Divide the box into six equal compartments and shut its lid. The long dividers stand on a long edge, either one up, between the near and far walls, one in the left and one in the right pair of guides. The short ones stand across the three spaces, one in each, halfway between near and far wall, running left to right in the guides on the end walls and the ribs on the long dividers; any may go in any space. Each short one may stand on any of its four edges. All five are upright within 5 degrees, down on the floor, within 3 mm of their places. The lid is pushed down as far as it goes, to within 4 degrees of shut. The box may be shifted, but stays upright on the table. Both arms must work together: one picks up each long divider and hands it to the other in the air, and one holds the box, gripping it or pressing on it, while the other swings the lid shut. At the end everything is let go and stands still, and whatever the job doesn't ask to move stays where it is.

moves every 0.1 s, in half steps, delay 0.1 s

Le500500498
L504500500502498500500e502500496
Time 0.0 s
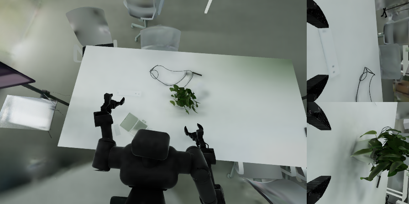C572 R588812300486557581598496520106e582724181 L424790363528558576595496468105e426749234

L508502502502496498500e502500492
L516504500504494498500e504500486
L520504498506492498500e506498482
L524504496504490496500e506498478
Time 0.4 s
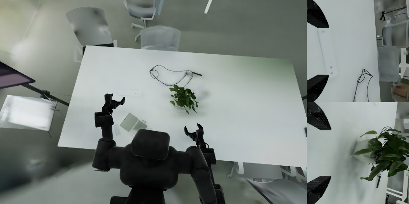C572 R588812300486557581598496520106e582724181 L426790364525556579596496472105e426749232

L526504493504488494500e506498476
L528504491506486494500e507496472
L526510485504482492500e509496468
L526510479502480490500e509494466
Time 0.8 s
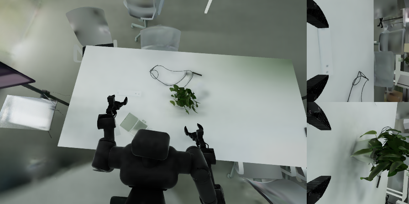C572 R588812300486557581598496520106e582724181 L430791363518552583598494482105e427749227

L526510475500478488500e509494464
L523514468498474488500e509492462
L521520460496472488500e511490460
L519526452492472486500e511490460
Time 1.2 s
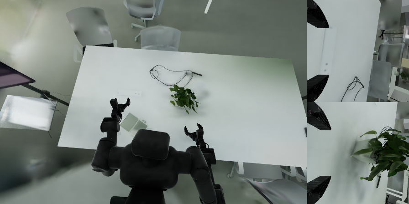C572 R588812300486557581598496520106e582724181 L433793358506551586599486501105e429747220

L517530442488468484500e511488460
L515532434486466484500e511486458
L518538424482468482500e511484458
L516542414478468484500e511484460
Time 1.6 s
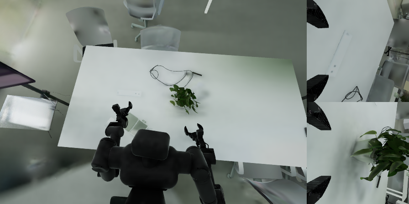C572 R588812300486557581598496520106e582724181 L435799346491559580593476527105e431745212

L516544406474468485500e511484462
L522546398470468485500e511482464
L524544392468470485500e509482466
L530540389468474485500e509482466
